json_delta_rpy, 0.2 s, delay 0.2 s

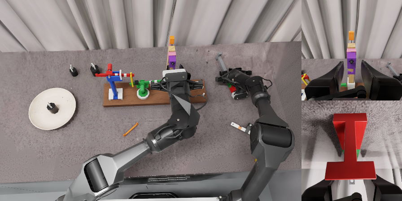R 555 -355 21, 74 15 -66, -20 98 0, 38. L 408 -80 266, 97 1 -26, 1 -100 0, 33. Camera 2 9 852, 45 -1 -89, -3 -100 0

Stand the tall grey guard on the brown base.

{"right": {"position": {"x": -0.7, "y": -0.8, "z": 12.0}, "rotation": {"roll": -0.2, "pitch": -1.5, "yaw": -0.1}, "grip": 0.00}}
